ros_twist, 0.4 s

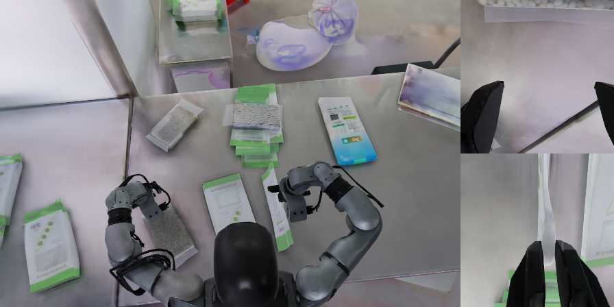R 264 -124 140, 3 12 -99, -10 99 12, 8. L 322 302 64, 26 5 -96, -48 87 -8, 65. Camera -17 29 1001, 46 0 -89, -5 -100 -2

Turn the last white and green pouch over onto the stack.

right_twist: {linear: {x: 0.000, y: -0.002, z: -0.001}, angular: {x: 0.00, y: 0.00, z: 0.00}}
right_gripper: {position: 0.000}
left_twist: {linear: {x: 0.000, y: 0.000, z: 0.000}, angular: {x: 0.00, y: 0.00, z: 0.00}}
left_gripper: {position: 0.066}
